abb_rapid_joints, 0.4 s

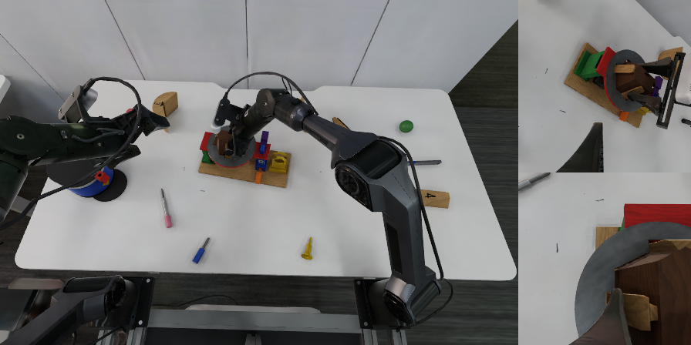R joints 36 132 -108 24 49 -58, 400 73 130, 8 50 -86, 99 -16 0, 65. L joints 3 63 -52 -35 51 -9, 289 223 316, 56 -40 -72, 26 -75 61, 95. Camera -12 3 765, 44 -2 -90, 0 -100 2
T_ROB_R: MoveAbsJ [35.7,132.1,-107.7,23.8,49.3,-57.7], vmax, fine, tool0;
T_ROB_R: g_MoveTo 65.0;
T_ROB_L: MoveAbsJ [3.1,62.8,-51.8,-34.6,50.9,-9.3], vmax, fine, tool0;
T_ROB_L: g_MoveTo 94.7;

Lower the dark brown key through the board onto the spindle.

T_ROB_R: MoveAbsJ [35.5,132.4,-108.0,24.0,49.8,-57.7], vmax, fine, tool0;
T_ROB_R: g_MoveTo 77.7;
T_ROB_L: g_MoveTo 95.2;
